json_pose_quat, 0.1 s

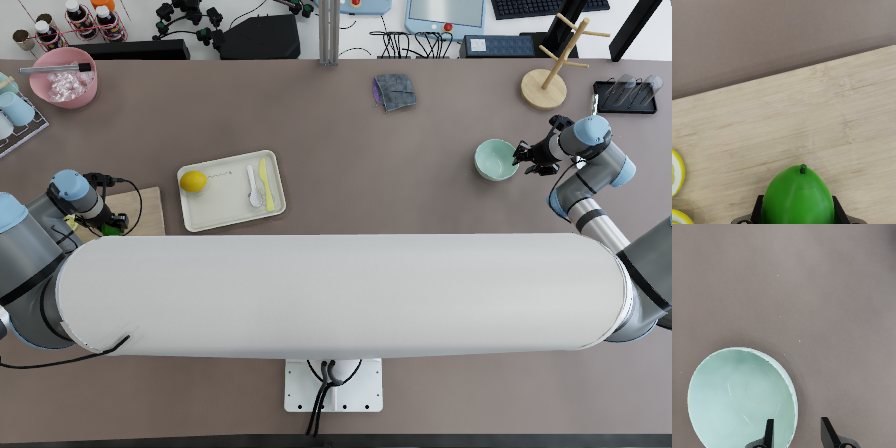R 546 -568 86, 14 23 -96, -49 -83 -27, 44. L 374 642 49, 0 0 -100, -4 -100 0, 58. Camera -187 21 1591, 35 -2 -94, -2 -100 1
{"right": {"position": [0.546, -0.568, 0.086], "rotation": [0.130, -0.955, 0.263, -0.037], "gripper": 0.044}, "left": {"position": [0.374, 0.642, 0.049], "rotation": [0.001, -1.000, 0.022, 0.000], "gripper": 0.058}}

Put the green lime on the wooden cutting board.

{"left": {"position": [0.374, 0.643, 0.049], "rotation": [0.001, -1.000, 0.023, 0.000], "gripper": 0.025}}
